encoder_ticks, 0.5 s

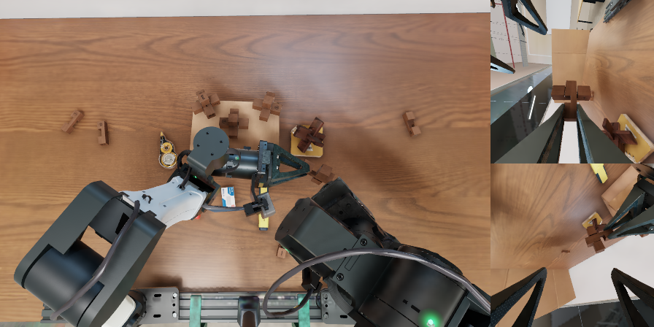R joints 52 66 68 -82 32 -82, 189 -155 242, 51 -22 -83, 69 68 24, 91. L joints -35 114 44 66 62 88, 269 -101 168, -9 -99 -5, -8 6 -100, 17. Camera 145 4 705, 25 1 -97, 0 -100 -1
2642,2805,2819,1120,2410,1113,91,1648,3344,2547,2798,2755,3047,17

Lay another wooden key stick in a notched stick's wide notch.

2625,2822,2858,1074,2312,1305,90,1731,3242,2598,2658,2762,3050,0
